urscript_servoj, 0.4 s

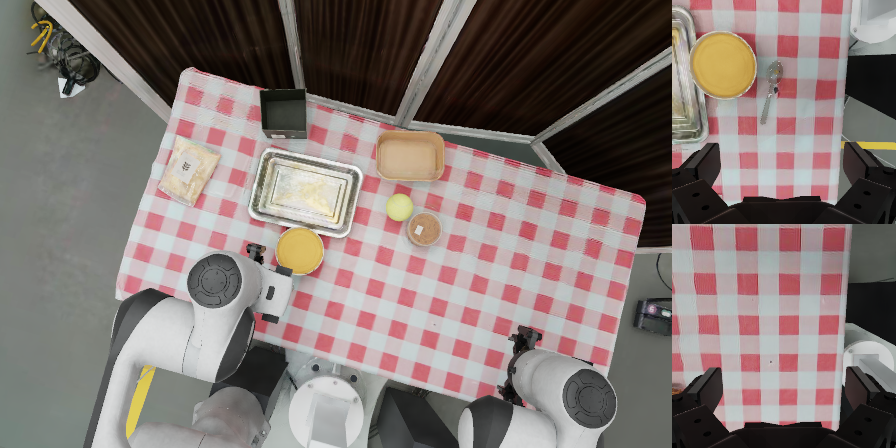R joints 1 -41 1 -155 -1 113 46, 325 -245 292, -1 -2 -100, -100 -2 1, 85. L joints 1 -40 0 -153 0 111 45, 327 259 299, -2 0 -100, -100 -2 2, 85. Camera 379 113 1309, 10 3 -99, 29 -96 0
servoj([0.0152, -0.7095, 0.0093, -2.6980, -0.0146, 1.9730, 0.8000]) # right
rq_move(0) # right
servoj([0.0163, -0.7035, -0.0009, -2.6714, 0.0079, 1.9456, 0.7808]) # left
rq_move(0) # left

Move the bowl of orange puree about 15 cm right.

servoj([0.0092, -0.5944, -0.0089, -2.6512, -0.0012, 2.0164, 0.7703]) # left
rq_move(134) # left
